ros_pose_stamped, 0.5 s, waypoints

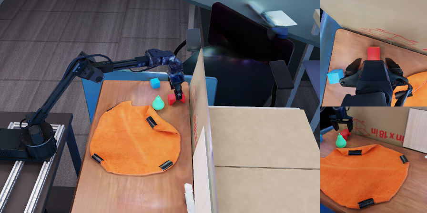R 429 226 49, 18 7 -98, 32 -95 -1, 51. Camera 415 -656 838, -3 71 -70, 100 5 0
pose: {position: {x: 0.4288, y: 0.2255, z: 0.0489}, orientation: {x: -0.983, y: -0.159, z: -0.094, w: 0.018}}
gripper: {position: 0.0514}

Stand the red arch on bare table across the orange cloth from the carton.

pose: {position: {x: 0.4306, y: 0.2258, z: 0.0240}, orientation: {x: -0.984, y: -0.159, z: -0.080, w: 0.014}}
